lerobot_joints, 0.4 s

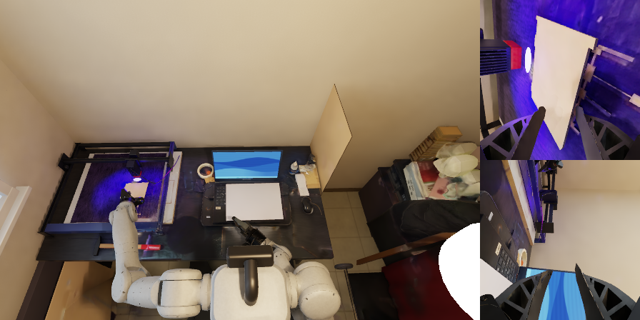R joints -125 -79 74 -119 -96 -27 -9, 322 42 166, 70 72 1, -1 0 100, 30. L joints 83 -41 -91 -65 43 1 -33, 508 601 52, 69 29 -66, -63 -21 -75, 36. Camera -82 31 1292, 55 -2 -84, -2 -100 0
{"right_j1.pos": -124.9, "right_j2.pos": -78.9, "right_j3.pos": 74.4, "right_j4.pos": -119.4, "right_j5.pos": -96.0, "right_j6.pos": -26.5, "right_j7.pos": -9.2, "right_grip.pos": 37, "left_j1.pos": 82.5, "left_j2.pos": -41.3, "left_j3.pos": -90.9, "left_j4.pos": -64.8, "left_j5.pos": 42.9, "left_j6.pos": 1.4, "left_j7.pos": -33.1, "left_grip.pos": 44}

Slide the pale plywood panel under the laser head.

{"right_j1.pos": -124.9, "right_j2.pos": -78.9, "right_j3.pos": 74.4, "right_j4.pos": -119.4, "right_j5.pos": -96.0, "right_j6.pos": -26.5, "right_j7.pos": -9.2, "right_grip.pos": 37, "left_j1.pos": 87.6, "left_j2.pos": -41.6, "left_j3.pos": -94.5, "left_j4.pos": -69.5, "left_j5.pos": 40.4, "left_j6.pos": 4.3, "left_j7.pos": -34.3, "left_grip.pos": 43}
